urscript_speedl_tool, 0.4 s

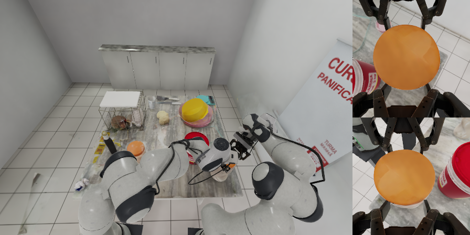R 411 892 508, -47 84 -28, -53 -1 85, 70. L 316 891 444, 27 95 17, 53 0 -85, 70. Camera 1129, 3 72 70, 100 -3 0

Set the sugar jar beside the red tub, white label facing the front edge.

speedl(in_tool([0.002, 0.002, 0.005, -0.01, 0.00, -0.01]), a=5) # right
rq_move(53) # right
speedl(in_tool([-0.005, -0.001, 0.002, 0.01, 0.01, 0.01]), a=5) # left
rq_move(51) # left
